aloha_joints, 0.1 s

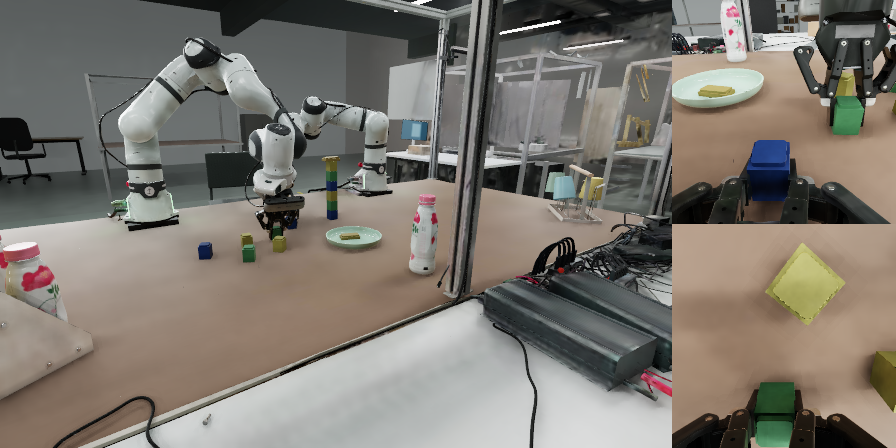R joints -97 -43 130 -117 52 124 6, 413 -203 17, -21 1 -98, -9 -100 0, 32. L joints 56 -78 -127 -96 32 146 -125, 324 -108 17, 94 -4 -34, -5 -100 -1, 32. Camera 1441 -610 386, -81 51 -29, 53 85 0
[0.979, -1.356, -2.211, -1.669, 0.551, 2.555, -2.187, 0.36, -1.695, -0.754, 2.275, -2.047, 0.903, 2.164, 0.103, 0.36]

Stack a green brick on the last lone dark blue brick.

[0.972, -1.354, -2.210, -1.676, 0.549, 2.548, -2.198, 0.00, -1.683, -0.743, 2.267, -2.061, 0.901, 2.166, 0.112, 0.00]
